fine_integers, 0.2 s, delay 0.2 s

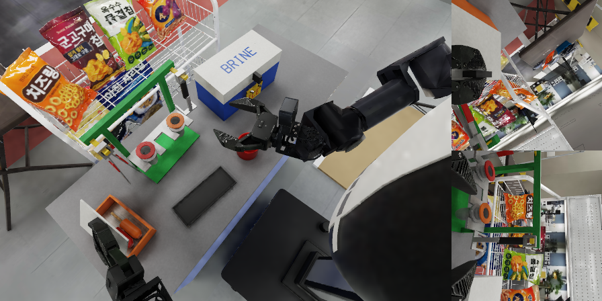R 436 -56 175, 97 21 -12, 21 -98 0, 94. L 473 347 139, 97 -15 -17, 5 -59 81, 11. Camera 197 207 704, 26 -33 -91, -79 -62 0
43640,-5558,17506,-22358,-2365,-19899,9360,47303,34707,13900,18311,7745,14261,1065

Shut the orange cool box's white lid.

43638,-5550,17504,-22359,-2361,-19897,9360,47363,31035,11211,22045,4861,16208,745
